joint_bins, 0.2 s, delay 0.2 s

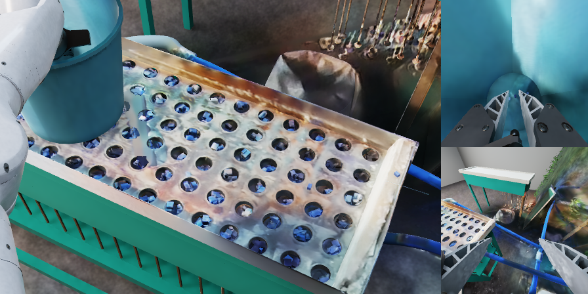R joints -62 -27 71 -104 73 53 -8, 554 -292 240, 78 22 -59, 29 -96 2, 82. L joints 0 -48 25 -22 -124 47 13, 615 580 149, 46 31 -83, 53 -85 -2, 18. Camera 3 2 865, 57 23 -79, 36 -93 -2

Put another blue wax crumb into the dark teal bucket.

128 128 128 128 128 128 128 253 110 149 125 83 126 119 151 56
